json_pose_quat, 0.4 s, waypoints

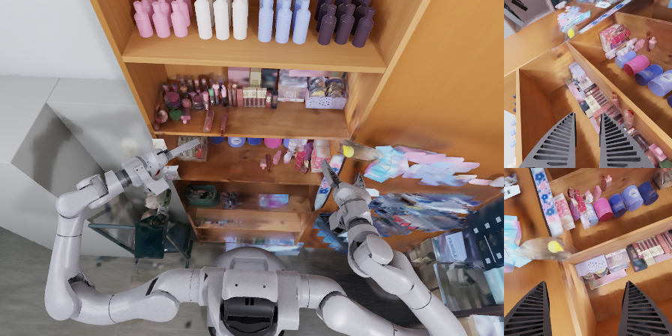R 368 -283 491, 93 -3 -36, 15 94 32, 119. L 452 221 476, 68 -72 -16, 30 47 -83, 39. Camera -119 4 1270, 52 1 -85, 4 -100 2
{"right": {"position": [0.368, -0.283, 0.491], "rotation": [0.558, 0.154, 0.810, 0.088], "gripper": 0.119}, "left": {"position": [0.452, 0.221, 0.476], "rotation": [0.401, -0.069, 0.758, -0.510], "gripper": 0.039}}

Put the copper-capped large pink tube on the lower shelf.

{"left": {"position": [0.483, 0.200, 0.471], "rotation": [0.392, 0.028, 0.809, -0.438], "gripper": 0.041}}
